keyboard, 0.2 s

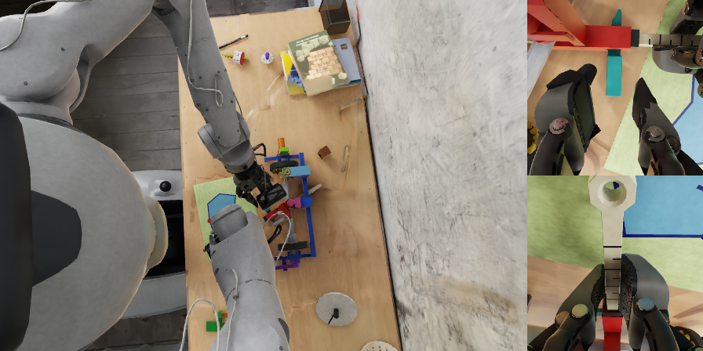R -33 927 23, 10 99 5, -53 1 85, 11. L -7 880 99, 34 79 -52, -83 -1 -56, 26. Camera 949, 0 98 19, 100 0 0

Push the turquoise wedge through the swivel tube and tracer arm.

R> x11 L> a3 r38 w7
